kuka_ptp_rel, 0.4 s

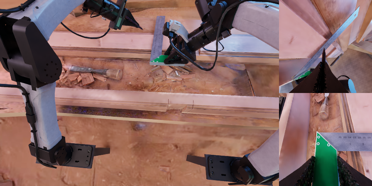R joints 21 115 96 -59 -43 -56, 353 -49 146, -10 69 -72, 98 -7 -20, 40. L joints -12 134 125 -58 47 -75, 485 76 164, 9 -77 -63, 75 -36 55, 6. Camera 46 12 569, 36 7 -93, 8 -100 -4

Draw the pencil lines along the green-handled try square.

R: PTP_REL {A1 0.09, A2 0.01, A3 -0.70, A4 0.91, A5 -0.12, A6 0.02}
R: GRIP(0.0)
L: PTP_REL {A1 -0.06, A2 0.53, A3 0.82, A4 -0.49, A5 -0.02, A6 -1.42}
L: GRIP(0.0)
